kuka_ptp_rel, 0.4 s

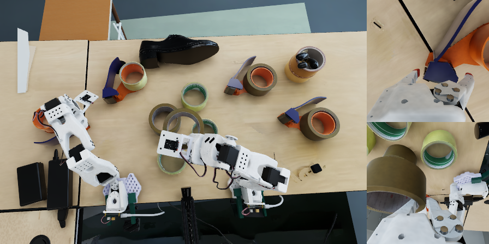R joints -72 -26 -10 85 101, 77 11 174, 23 55 -80, -96 26 -10, 8. L joints -32 18 -14 90 32, 192 312 52, -5 0 -100, 51 86 -3, 67. Camera 6 14 696, 26 -3 -96, -5 -100 2

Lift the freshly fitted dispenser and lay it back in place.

R: GRIP(0.0)
L: PTP_REL {A1 -0.08, A2 2.68, A3 -0.55, A4 -0.94, A5 0.47}
L: GRIP(67.9)
